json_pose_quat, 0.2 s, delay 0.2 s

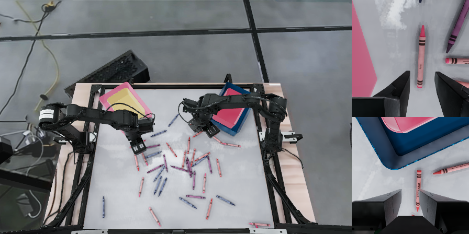R 111 -128 49, 0 1 -100, -83 -55 -1, 26. L 29 207 59, -1 -1 -100, -89 -46 1, 25. Camera -296 10 1036, 42 0 -91, -1 -100 0
{"right": {"position": [0.111, -0.128, 0.049], "rotation": [0.005, -0.880, 0.474, 0.000], "gripper": 0.026}, "left": {"position": [0.029, 0.207, 0.059], "rotation": [0.004, 0.853, -0.522, -0.001], "gripper": 0.025}}

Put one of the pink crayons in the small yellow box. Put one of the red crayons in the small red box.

{"right": {"position": [0.111, -0.130, 0.049], "rotation": [0.001, -0.880, 0.474, 0.000]}, "left": {"position": [0.027, 0.205, 0.040], "rotation": [0.002, 0.856, -0.518, 0.000], "gripper": 0.026}}
